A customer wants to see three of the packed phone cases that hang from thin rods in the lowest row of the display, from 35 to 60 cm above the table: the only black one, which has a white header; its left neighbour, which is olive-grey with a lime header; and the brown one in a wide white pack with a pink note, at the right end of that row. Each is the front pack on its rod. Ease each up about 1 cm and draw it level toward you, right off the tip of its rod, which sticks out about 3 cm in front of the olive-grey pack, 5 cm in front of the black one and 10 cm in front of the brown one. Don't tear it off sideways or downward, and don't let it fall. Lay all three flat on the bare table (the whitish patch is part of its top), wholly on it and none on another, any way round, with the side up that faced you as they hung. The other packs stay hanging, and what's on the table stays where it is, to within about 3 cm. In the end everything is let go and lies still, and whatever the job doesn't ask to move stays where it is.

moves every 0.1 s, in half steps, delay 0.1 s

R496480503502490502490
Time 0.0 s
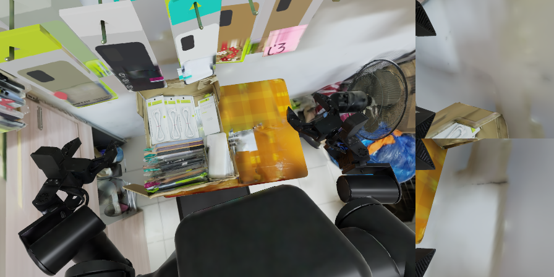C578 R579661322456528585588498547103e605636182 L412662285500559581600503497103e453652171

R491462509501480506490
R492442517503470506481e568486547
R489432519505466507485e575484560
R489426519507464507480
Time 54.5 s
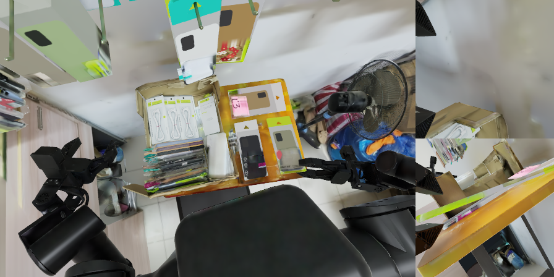C578 R588692264403519514509584446044e643601240 L412662285500559581600503497103e453652171

R497506506480500497506
R502504486488500496500
R504500466
R509494449
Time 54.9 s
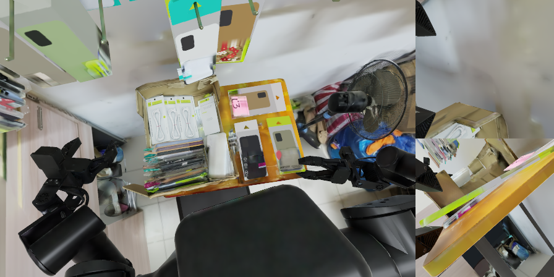C578 R588693263403523512511578438051e642602240 L412662285500559581600503497103e453652171

R509488449
R508470459
R504454466
R505428476
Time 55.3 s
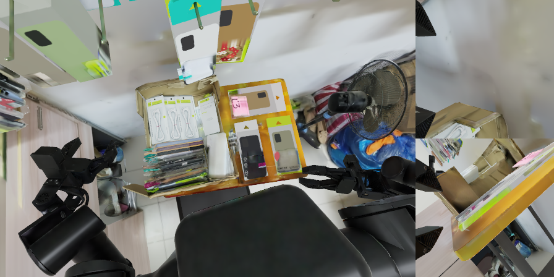C578 R589689255403523512511578438051e644594240 L412662285500559581600503497103e453652171

R505412480
R504444486
R501482490
R499498496
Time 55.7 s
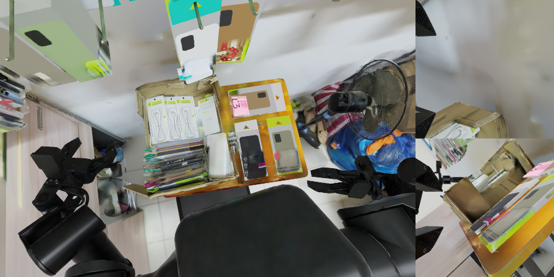C578 R590677252403523511511578438051e644581244 L412662285500559581600503497103e453652171

hold
hold
hold
hold
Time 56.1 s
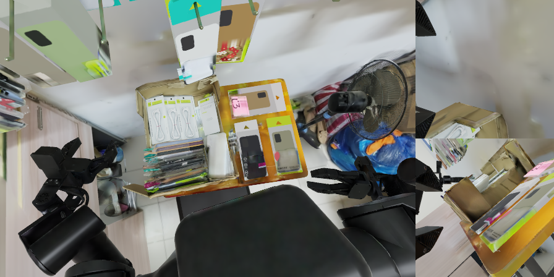C578 R590676252403523511511577438051e644581244 L412662285500559581600503497103e453652171

hold
hold
hold
hold
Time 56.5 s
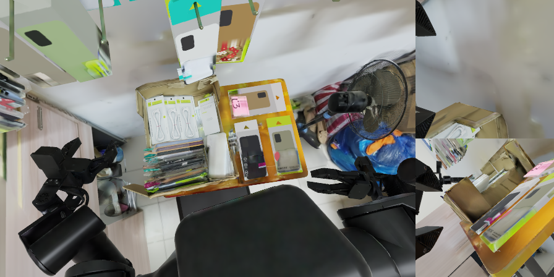C578 R590676252403523511511577438051e644581244 L412662285500559581600503497103e453652171

hold
hold
hold
hold
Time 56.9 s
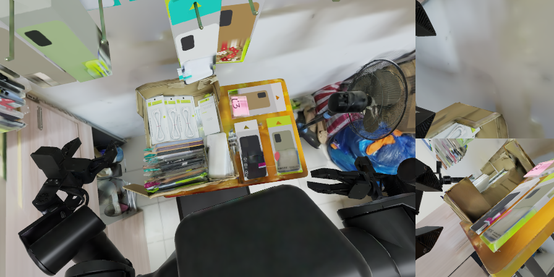C578 R590676252403523511511577438051e644581244 L412662285500559581600503497103e453652171

done
